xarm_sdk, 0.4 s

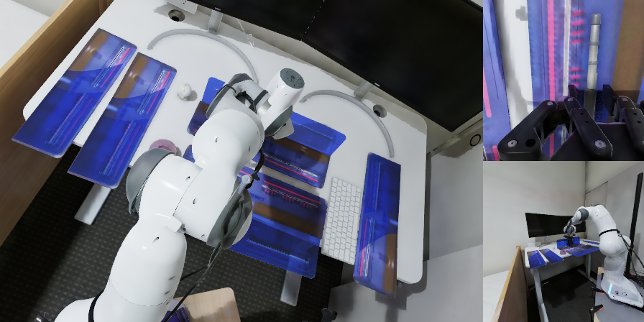R 561 -415 21, 7 -2 -100, 91 -41 7, 38. Camera -10 -4 994, 42 -31 -85, -14 -95 28
arm.set_servo_cartesian([561.4, -414.7, 21.0, 175.9, -0.6, 65.8])
arm.set_gripper_position(361)

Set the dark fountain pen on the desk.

arm.set_servo_cartesian([561.7, -416.1, 18.9, 174.4, -0.3, 65.9])
arm.set_gripper_position(364)
